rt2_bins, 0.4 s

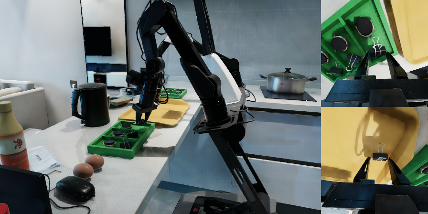R 386 -123 32, -1 0 -100, 28 -96 0, 47. L 277 301 55, 30 -12 -95, -34 -94 1, 42. Camera -152 1132 389, 37 -89 -28, -92 -38 0

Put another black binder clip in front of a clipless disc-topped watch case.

0 128 128 119 128 128 128 138 127 128 115 128 130 129 178
